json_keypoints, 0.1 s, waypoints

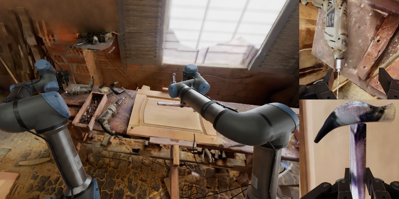R 674 -242 165, 0 -1 -100, -100 5 0, 25. L 788 637 183, 41 7 -91, -88 -26 -41, 69. Camera -111 2 995, 70 -1 -71, 2 -100 3
{"right": {"points": [674.4, -240.9, 284.9, 696.3, -242.6, 164.8, 651.7, -240.4, 164.9]}, "left": {"points": [739.3, 629.2, 292.7, 749.1, 626.0, 165.2, 826.8, 649.0, 201.6]}}

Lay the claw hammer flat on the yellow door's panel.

{"right": {"points": [683.4, -200.8, 254.9, 693.4, -201.3, 134.8, 673.1, -201.3, 134.9]}, "left": {"points": [738.3, 629.8, 292.9, 747.9, 625.9, 165.3, 826.2, 649.0, 201.8]}}
